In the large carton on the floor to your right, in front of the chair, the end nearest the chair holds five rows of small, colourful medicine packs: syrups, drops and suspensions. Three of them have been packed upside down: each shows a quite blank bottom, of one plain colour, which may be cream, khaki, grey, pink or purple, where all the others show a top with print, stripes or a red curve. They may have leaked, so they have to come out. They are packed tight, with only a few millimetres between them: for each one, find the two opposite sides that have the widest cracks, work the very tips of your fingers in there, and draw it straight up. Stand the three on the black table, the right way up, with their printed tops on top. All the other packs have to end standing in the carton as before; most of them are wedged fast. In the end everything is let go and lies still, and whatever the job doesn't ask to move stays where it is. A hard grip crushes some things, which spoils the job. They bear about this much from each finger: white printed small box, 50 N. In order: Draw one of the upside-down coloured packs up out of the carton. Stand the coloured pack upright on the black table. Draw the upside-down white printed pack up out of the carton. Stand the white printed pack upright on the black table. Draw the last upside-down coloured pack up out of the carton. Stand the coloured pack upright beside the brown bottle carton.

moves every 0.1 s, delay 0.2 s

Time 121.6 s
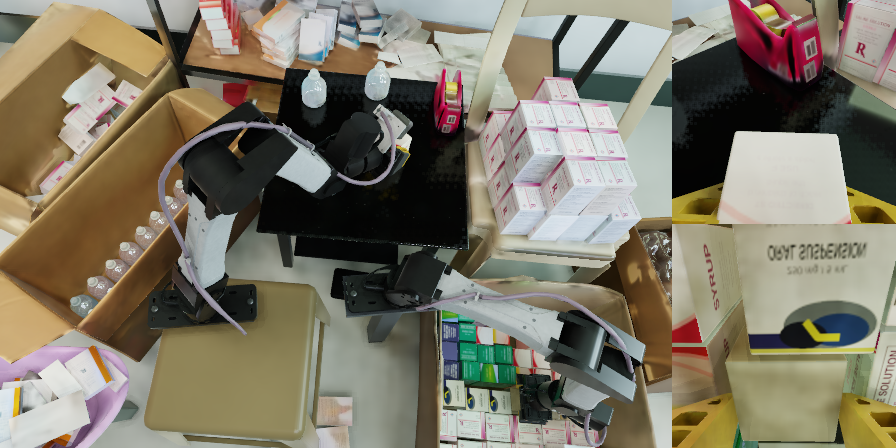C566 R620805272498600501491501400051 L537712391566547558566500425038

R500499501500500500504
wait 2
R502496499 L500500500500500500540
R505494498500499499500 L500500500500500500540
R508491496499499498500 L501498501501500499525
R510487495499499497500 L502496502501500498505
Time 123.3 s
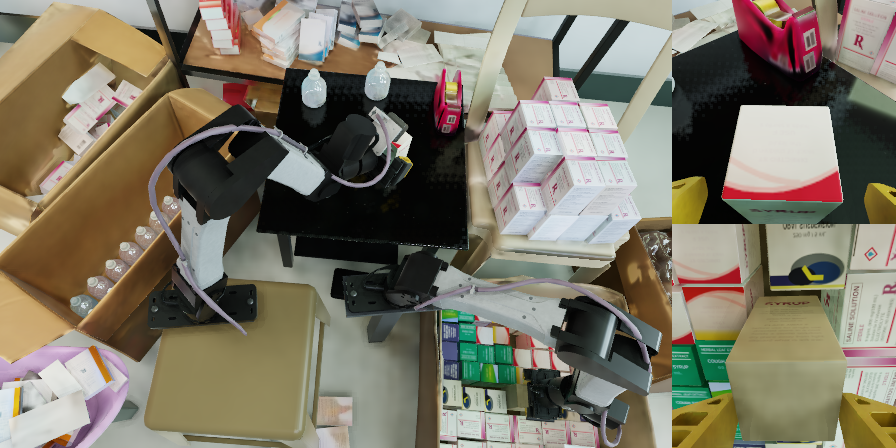C566 R618788273496600502491501400050 L534710388565549558566500425080

R517444492497499494500 L487475494498499495500
R516445493497500494500 L487477496496498492500
R514443495498500494500 L490480500494498490500
R513441496498500494500 L492485503493498490500
R514450496498499493500 L495491504494498492500
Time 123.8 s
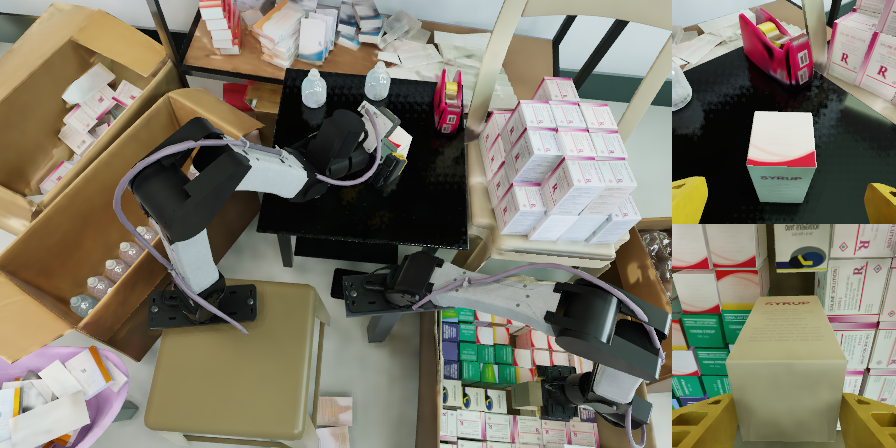C566 R618772273495600502491502400050 L530700384567546558566497425081

R514450498498500493500 L496493503494499492500
R510448501499500494500 L496493504493499492500
R508445504500500494500 L495491505493499491500
R511442504500500492500 L496490506494499491500
R510441507501500491500 L497489505494499490500
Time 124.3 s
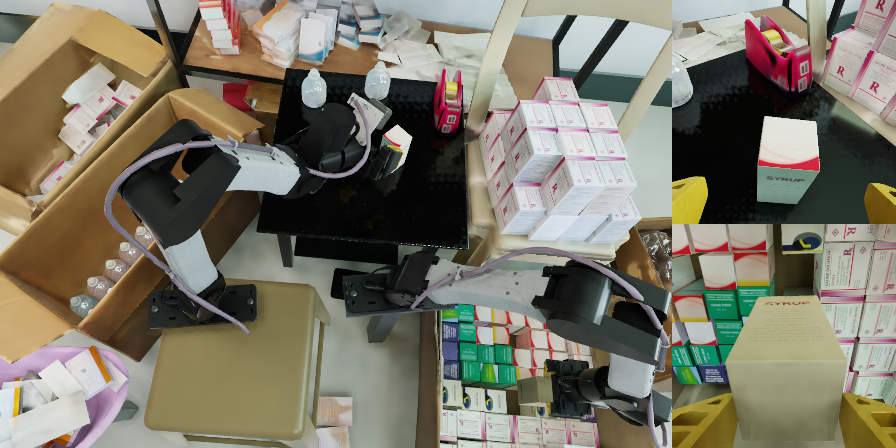C566 R616756274493600503490502401050 L528698385570544556567486427081

R509442510502500491500 L497489505494499490500
R511457508501500491500 L498490504496499492500
R510458511502500490500 L498490504496499492500
R505455517503500491500 L497490505496499492500
R503447521504500491500 L496490506495499492500
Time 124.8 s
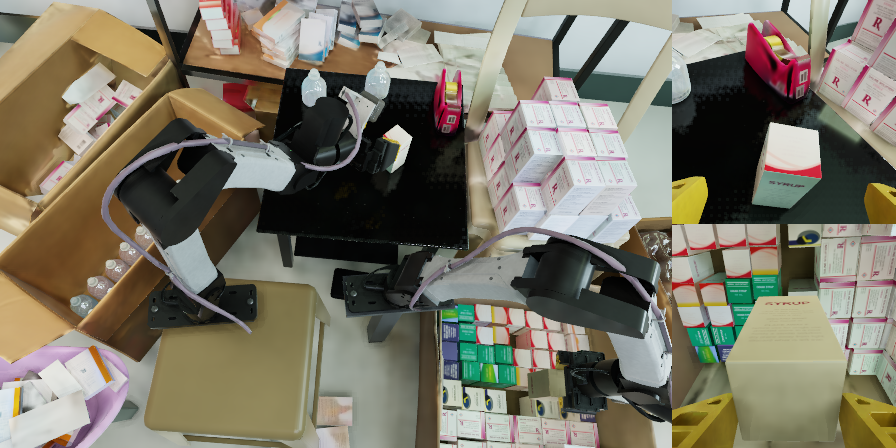C566 R615740276496600504489503401050 L527696386572542555567477430081

R510454516502499490500 L497490505496499493500
R509455518503499489500 L497489505496499492500
R502456522504499490500 L497488505496499492500
R498451526505499490500 L496487506495499491500
R504457521503499489500 L497488505496500492500
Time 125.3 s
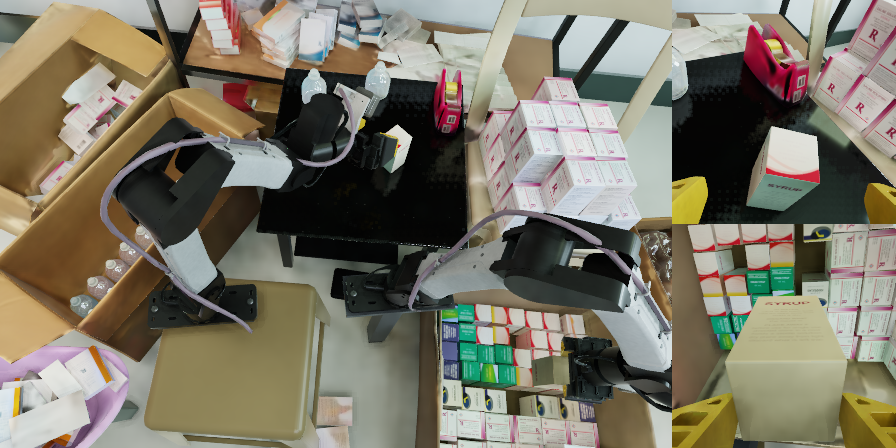C566 R611727281499600508488507401050 L526695387574540554566469432081

R502459522504499489500 L497488505496500492500
R496460525505499491500 L497487506496500492500
R492456529506499491500 L497486506496499491500
R499462523504499490500 L498486506497499492500
R497463525504499489500 L498486505497500492500
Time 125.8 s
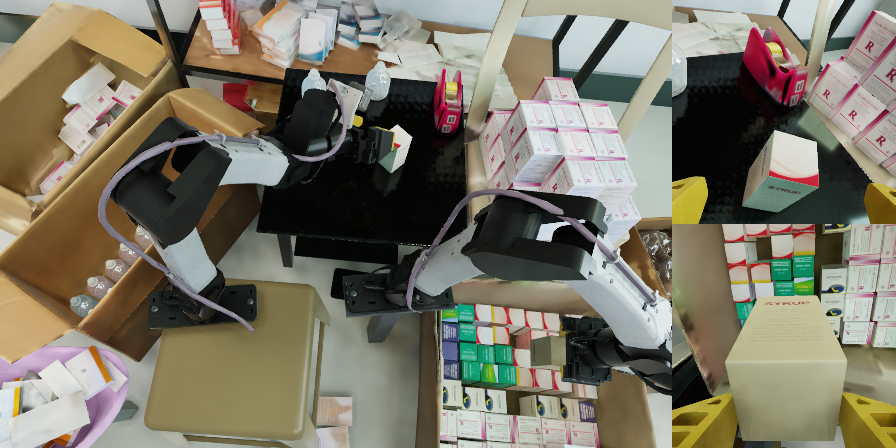C566 R606715288502599512487512402050 L524694388576539552565461435081

R491464528505499490500 L497486506496500492500
R486460532506499490500 L496485507496500491500
R494466525505499490500 L497485506497500492500
R493469527506498490500 L498484505497500491500
R488470530507498491500 L497483505497500491500
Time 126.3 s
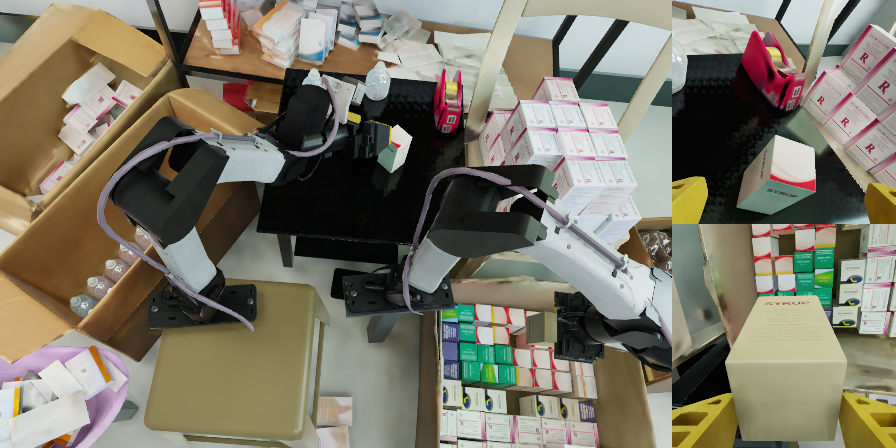C566 R600703295508598516487517402050 L523692389578537551563454438081

R483466535508498491500 L496483506496499491500
R491470528506498490500 L496486506497500492500
R491472530507498490500 L497486505497500492500
R487474534508498491500 L496486505496500492500
R483470539510498490500 L496486505495500492500
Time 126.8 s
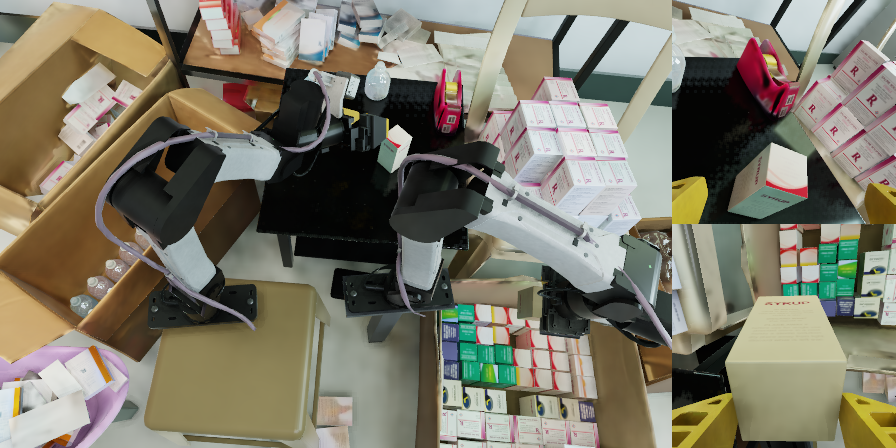C566 R593694304512597521488523403050 L522690390580533550560447440081

R490474532508498490500 L496486505497500493500
R491476534510497491500 L496485505497500492500
R489477539512496492500 L496484506497500492500
R486475545514496491500 L495483506496500491500
R490477537512497491500 L496485505497501492500
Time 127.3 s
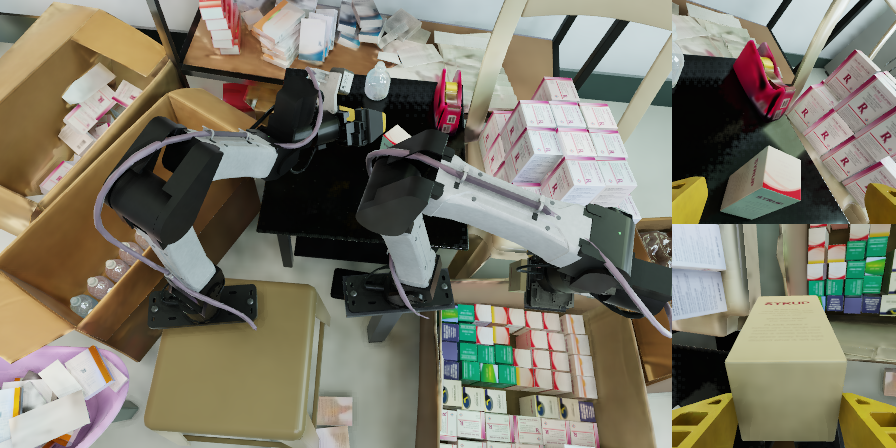C566 R586687314516595528491530405050 L521688391581531549557440444081

R490478538513497492500 L496484505497501492500
R488478541515495493500 L495484505497501492500
R484476547517494493500 L495483505496501492500
R488478539515496493500 L496483504497501493500
R486478539516495495500 L496482504497501492500
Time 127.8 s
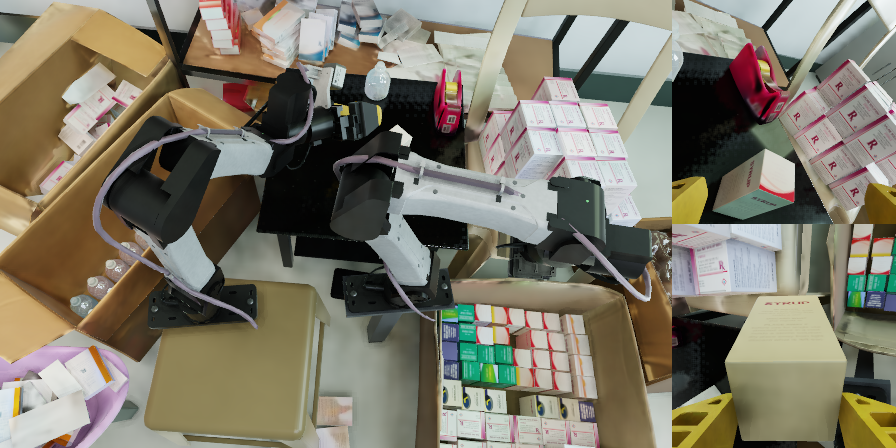C566 R580681327519590540497541409050 L519686392583528548553433448081

R482478541517494497500 L495482505497501492500
R478476545519492497500 L494482506497500491500
R482478536517494497500 L496483505498501492500
R481478536518494498500 L495483504497501492500
R478477539519493499500 L494484504496501492500
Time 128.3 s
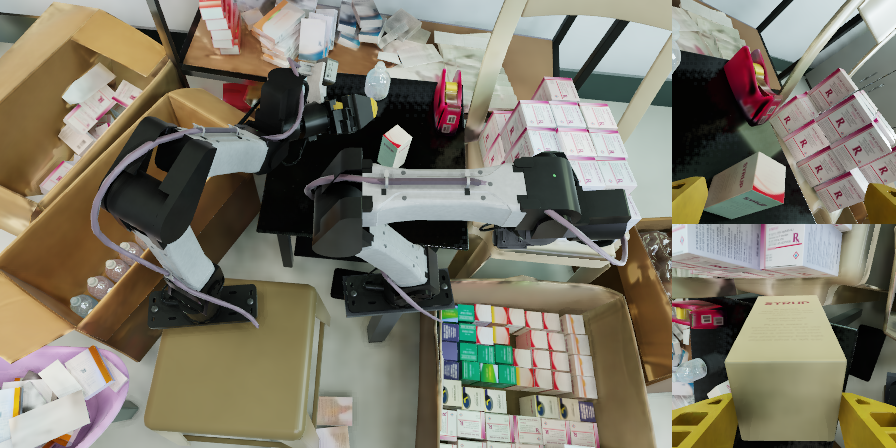C566 R574676340519582553504554416050 L517684393585525547548427451081

R475475542520491499500 L493482505496501492500
R473474543522490500500 L492481504495501491500
R472475544523490503500 L492480504495502491500
R474478538521491504500 L493480504496502491500
R475478539522490506500 L493480504496502491500
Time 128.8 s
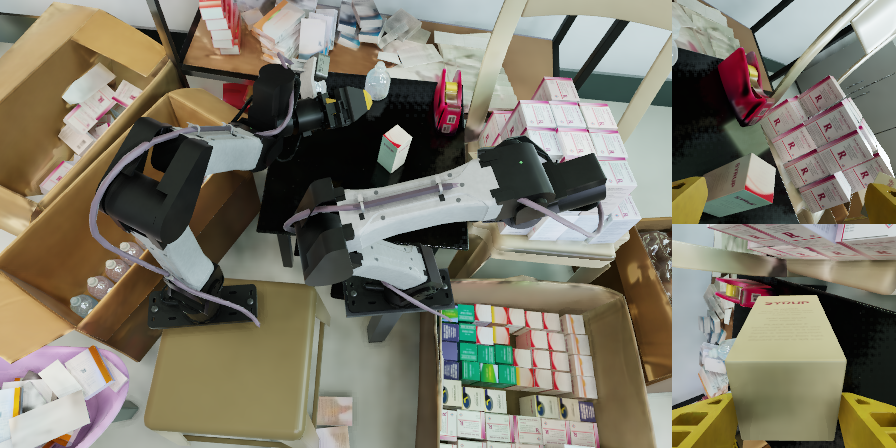C566 R567671353514572569513567427050 L515682394586522545543421457081

R476479542522488507500 L492478504495502490500
R478481534519489507500 L493480504496502491500
R476485533518488510500 L492479503496502491500
R477484537520486509500 L491479502495503491500
R477485529516487508500 L492480503496503492500
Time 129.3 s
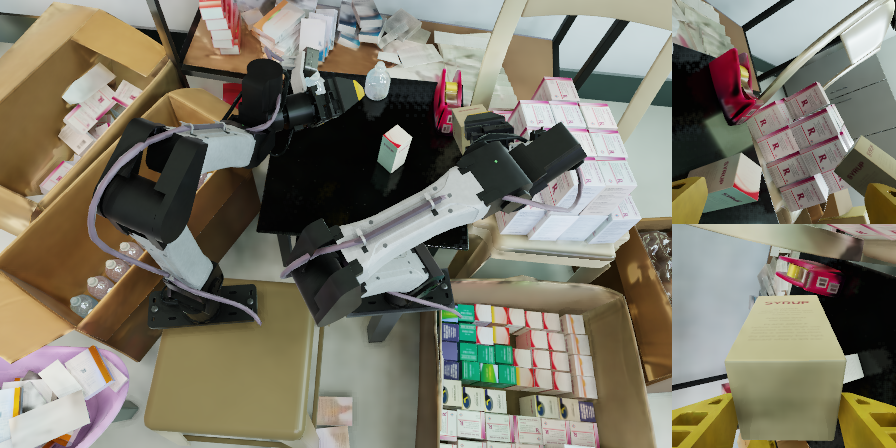C566 R562667367503555584519582446050 L512679395588518543536414463081

R471487527514485512500 L491479502496503491500
R469487531516483512500 L490478502495503491500
R461487532517479513500 L487477502493503490500
R454490527515477516500 L486477501492504490500
R448490520512476516500 L486476500492504490500
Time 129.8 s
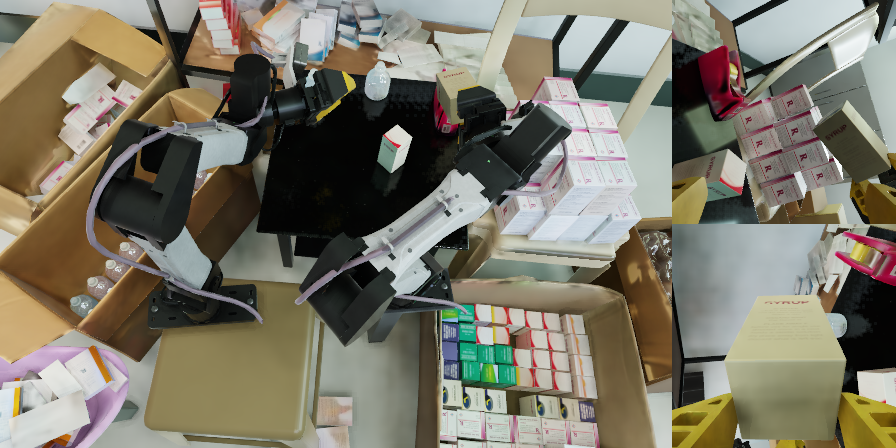C566 R557664381487536592521592467050 L508676395590514541528409470081

R445489514511475516500 L486476500493505490500
R443491507509474516500 L486475499493505490500
R442490502508474515500 L486477498492505490500
R457492497503480512500 L490479498495505492500
R461493494502482511500 L490480498495505493500
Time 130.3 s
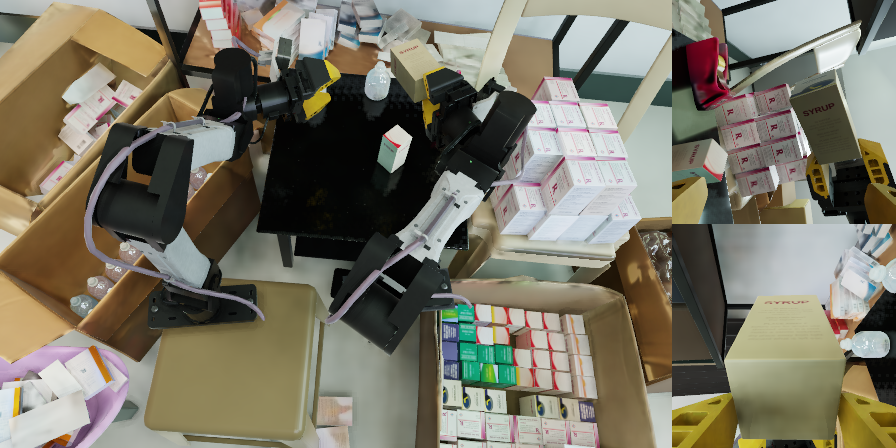C566 R540663391457515589512599489050 L502672395592509538517403480081

R461491493504481508500 L487481497493505493500
R458492492504480508500 L484479497493505493500
R462494491503482507500 L483477496492506492500
R470494491502486506500 L487478496492506492500
R476494492502488504500 L489479496491507493500
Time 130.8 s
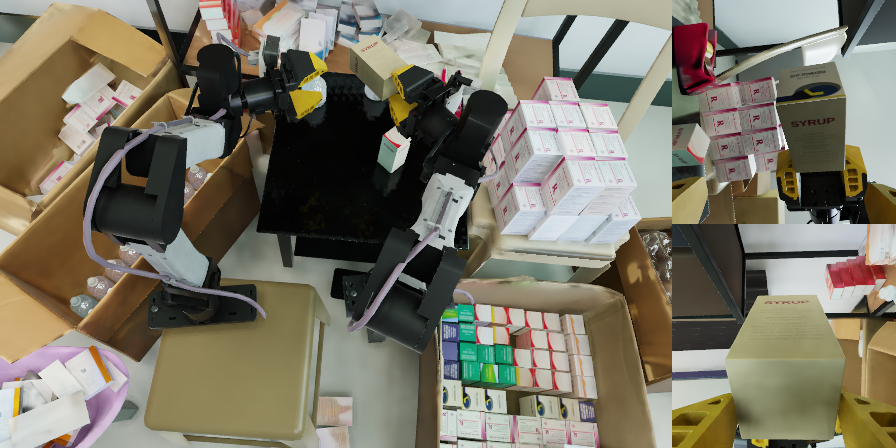C566 R526663391438505578502600495050 L497668394594505534508401490081

R483494493502491502500 L503481500492506494500
R488493494502493501500 L514482504494505495500
R490492494503495500500 L523484509497503497500
R491491494504495499500 L528491511498502498500
R491492494504495498500 L520496513
